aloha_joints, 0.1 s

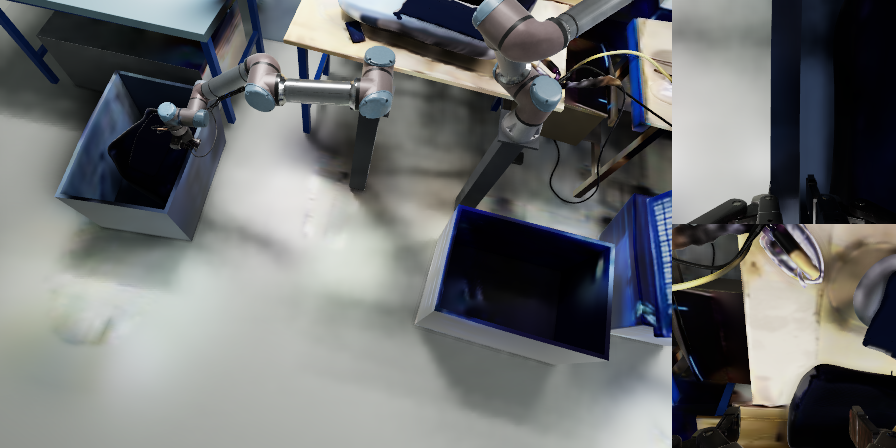R joints 44 -127 111 -94 -70 -41, 373 -369 1140, 47 0 -88, 2 100 1, 87. L joints 188 3 32 -123 -95 97, -235 1116 382, 9 -2 -100, -4 100 -3, 23. Camera -1162 218 2044, 39 7 -92, 24 -97 3
[3.289, 0.061, 0.550, -2.147, -1.652, 1.689, 0.26, 0.772, -2.209, 1.941, -1.649, -1.230, -0.713, 0.99]

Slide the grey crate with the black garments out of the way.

[3.289, 0.063, 0.554, -2.150, -1.650, 1.688, 0.26, 0.772, -2.209, 1.941, -1.649, -1.230, -0.713, 1.00]
